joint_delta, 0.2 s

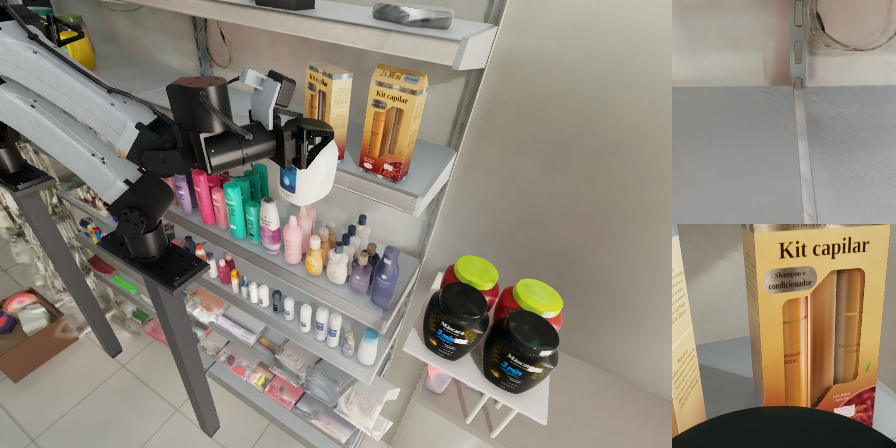R joints -62 48 12 40 -43 3, 228 -440 384, 94 -33 4, -33 -94 -1, 85. L joints 37 33 32 -13 37 8, 256 320 427, 98 0 -18, 0 -100 0, 98. Camera -242 -742 600, 71 36 -60, 50 -86 8

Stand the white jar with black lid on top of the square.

R431672575588445503484 L500500500500500500501
